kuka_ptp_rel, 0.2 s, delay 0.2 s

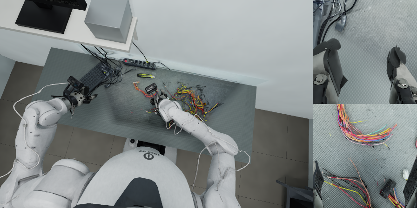R joints -38 -64 19 -104 -45 26 61, 416 37 142, 44 41 -80, 69 -73 1, 96. L joints 129 -42 -133 -122 26 -23 -53, 336 419 235, 62 -26 -74, -39 -92 0, 50. Camera 253 0 900, 14 3 -99, 20 -98 0

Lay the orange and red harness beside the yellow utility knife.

R: PTP_REL {A1 -1.22, A2 3.30, A3 0.93, A4 -3.70, A5 -0.25, A6 1.57, A7 -0.39}
R: GRIP(120.2)
L: GRIP(49.5)
